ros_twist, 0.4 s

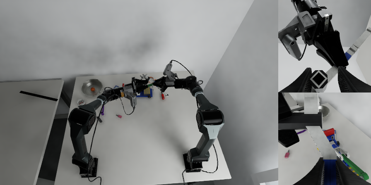R 422 -113 240, 35 81 -47, 90 -42 -6, 16. L 392 -44 274, 26 -97 0, -9 -2 -100, 37. Camera -187 15 1029, 57 -2 -82, -4 -100 -1

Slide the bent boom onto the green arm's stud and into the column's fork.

right_twist: {linear: {x: 0.000, y: 0.000, z: 0.000}, angular: {x: 0.00, y: 0.00, z: 0.00}}
right_gripper: {position: 0.000}
left_twist: {linear: {x: 0.001, y: -0.006, z: -0.001}, angular: {x: 0.00, y: 0.00, z: 0.00}}
left_gripper: {position: 0.038}
